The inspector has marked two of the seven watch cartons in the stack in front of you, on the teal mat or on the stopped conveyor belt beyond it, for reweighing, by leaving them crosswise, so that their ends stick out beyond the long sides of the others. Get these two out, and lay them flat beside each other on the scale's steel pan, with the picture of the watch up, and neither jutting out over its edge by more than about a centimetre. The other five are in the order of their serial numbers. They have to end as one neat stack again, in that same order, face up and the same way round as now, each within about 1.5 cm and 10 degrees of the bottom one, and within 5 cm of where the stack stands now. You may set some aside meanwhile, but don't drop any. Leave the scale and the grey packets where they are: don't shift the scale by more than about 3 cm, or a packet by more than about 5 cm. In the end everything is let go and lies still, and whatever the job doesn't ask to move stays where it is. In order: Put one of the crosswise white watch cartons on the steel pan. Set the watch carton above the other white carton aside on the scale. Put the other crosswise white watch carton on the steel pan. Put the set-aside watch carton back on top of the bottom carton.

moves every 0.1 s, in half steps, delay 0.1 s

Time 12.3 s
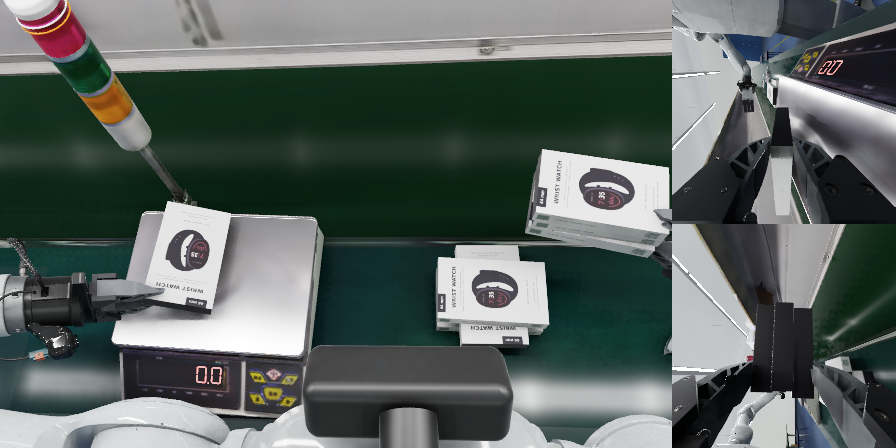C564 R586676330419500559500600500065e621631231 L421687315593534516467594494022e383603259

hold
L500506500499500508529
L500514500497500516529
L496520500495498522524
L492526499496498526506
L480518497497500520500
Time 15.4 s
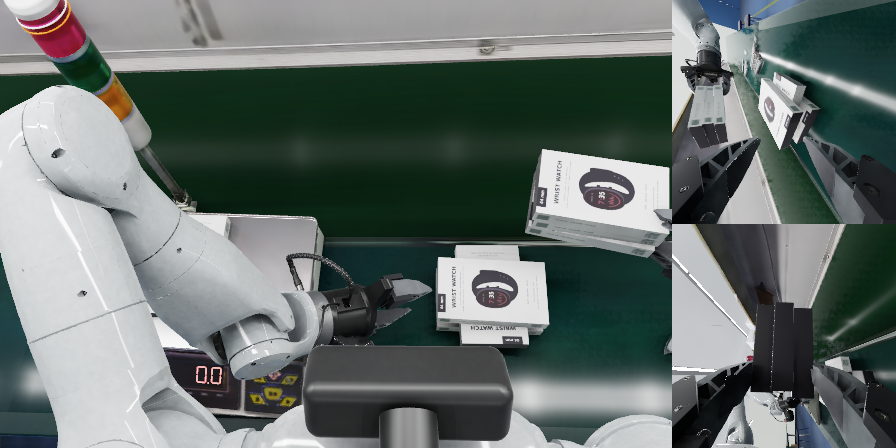C564 R586676330419500559500600500065e621631231 L514702312582549531455587482056e429598314

L503514482
L500508494
hold
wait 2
L506506504
L515510507
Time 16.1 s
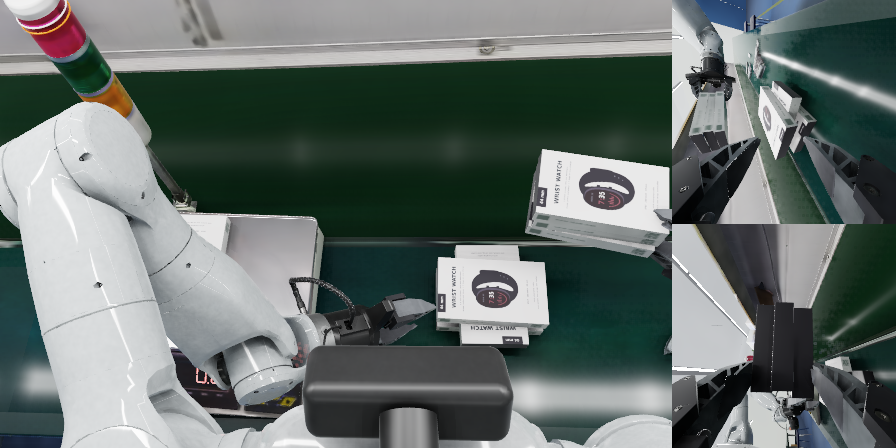C564 R586676330419500559500600500065e621631231 L515703310583546532457589483056e430607316

L529518514
L537524520
L537522518
L533520514
L529518510e537512510
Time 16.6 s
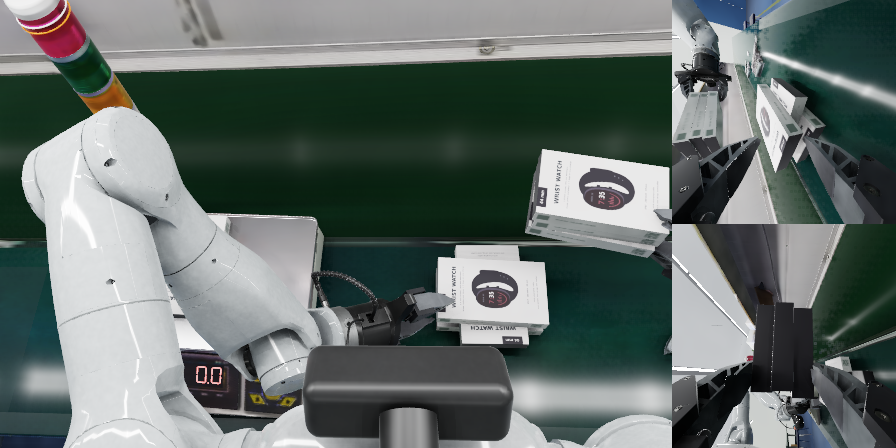C564 R586676330419500559500600500065e621631231 L524708314583546532457589483056e434611319

L527516510e539508509
L520512505
L512510505
L504500502500500500485
L500492500502500496485e514492501
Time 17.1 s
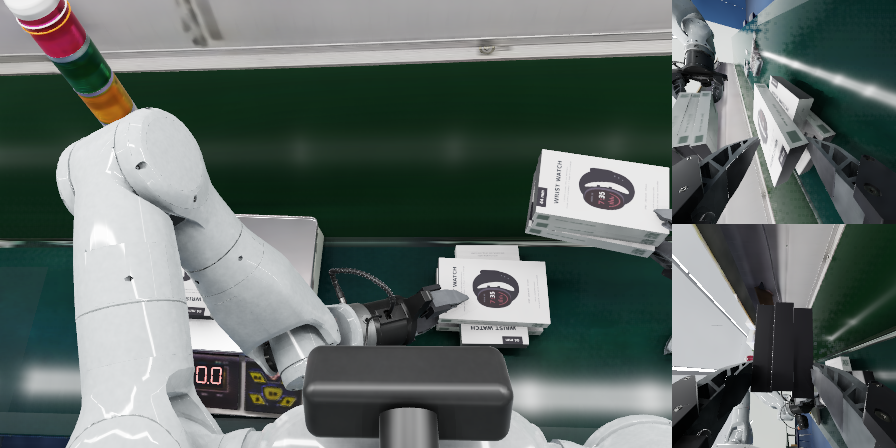C564 R586676330419500559500600500065e621631231 L528710316583546532457589483050e439613320

L498476500503500492460e508490499
L494472498505500490460
L496462502505500488470
L496464502503498488474
L499454508503500492476
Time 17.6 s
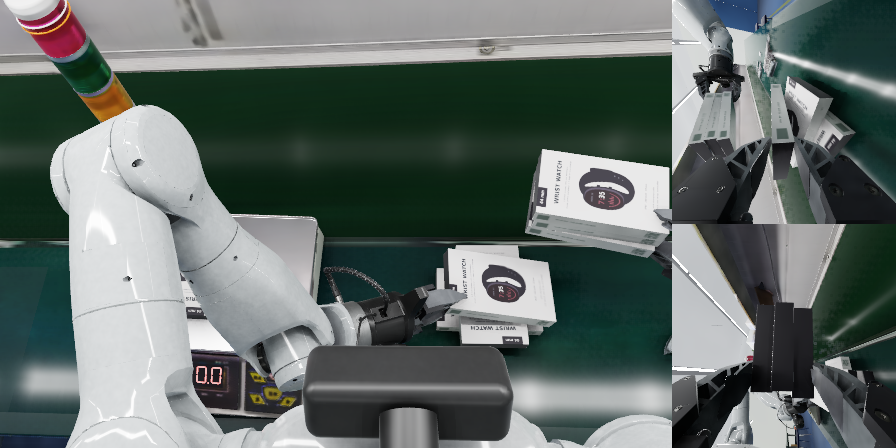C564 R586676330419500559500600500065e621631231 L528701316587535534468594487023e439610319

L497452512502500496478e495454490
L499456514502500498479
L499468512500500500479
L499486508
L498494506
